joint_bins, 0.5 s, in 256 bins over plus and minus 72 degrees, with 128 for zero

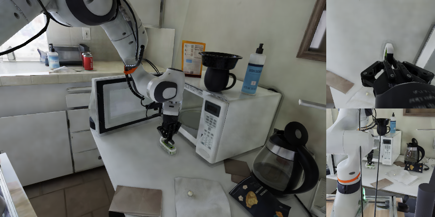R joints 3 50 -6 -94 6 144 93, 672 -23 54, -1 0 -100, 99 -15 -1, 21. Camera 66 -495 542, 70 60 -39, 68 -73 8

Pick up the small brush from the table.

125 122 131 123 123 127 102 0
